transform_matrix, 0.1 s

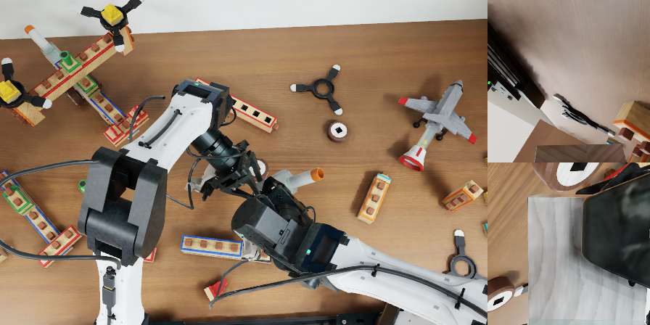R 262 -43 149, 76 0 -65, 51 61 60, 32. L 272 -5 123, -51 -61 -61, 84 -20 -51, 32. Camera 30 27 893, 36 -1 -93, -5 -100 -1
right matrix: -0.391 0.514 0.763 0.262 0.793 0.609 -0.004 -0.043 -0.467 0.604 -0.646 0.149; gripper: 0.032
left matrix: -0.190 0.839 -0.510 0.272 0.766 -0.198 -0.611 -0.005 -0.614 -0.507 -0.605 0.123; gripper: 0.032

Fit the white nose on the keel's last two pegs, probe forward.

right matrix: -0.388 0.513 0.766 0.263 0.798 0.603 0.001 -0.042 -0.461 0.611 -0.643 0.151; gripper: 0.000
left matrix: -0.187 0.839 -0.510 0.272 0.765 -0.201 -0.611 -0.005 -0.616 -0.505 -0.605 0.123; gripper: 0.056
